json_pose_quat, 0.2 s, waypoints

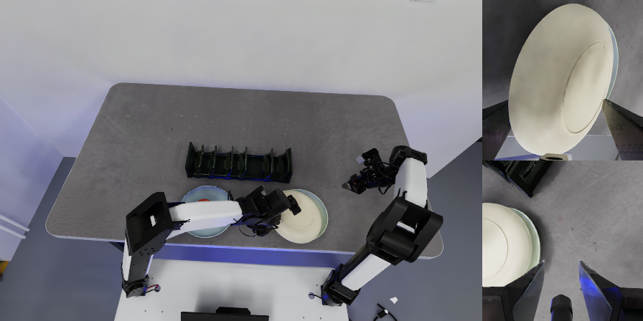R 327 -364 117, 24 49 -84, 56 -77 -29, 36. L 215 -151 73, 28 -53 -80, 36 -71 60, 85. Camera -112 -10 913, 54 1 -84, 4 -100 1
{"right": {"position": [0.327, -0.364, 0.117], "rotation": [0.210, -0.923, -0.263, -0.188], "gripper": 0.036}, "left": {"position": [0.215, -0.151, 0.073], "rotation": [0.306, 0.922, 0.223, 0.078], "gripper": 0.085}}

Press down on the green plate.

{"right": {"rotation": [0.211, -0.923, -0.263, -0.187]}, "left": {"position": [0.211, -0.146, 0.060], "rotation": [0.284, 0.928, 0.230, 0.068], "gripper": 0.086}}
